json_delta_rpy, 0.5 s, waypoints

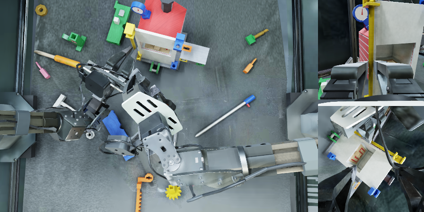R 94 34 217, 74 27 -61, 42 53 74, 60. L 192 73 129, 83 -55 2, -55 -83 1, 7. Camera 2 -2 719, 8 1 -100, -1 -100 -1

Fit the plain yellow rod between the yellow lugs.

{"right": {"position": {"x": 0.1, "y": -0.3, "z": -0.2}, "rotation": {"roll": 0.0, "pitch": 0.0, "yaw": -0.1}, "grip": 0.99}, "left": {"position": {"x": 0.1, "y": -1.2, "z": -0.9}, "rotation": {"roll": 0.6, "pitch": 0.7, "yaw": -0.4}, "grip": 0.37}}
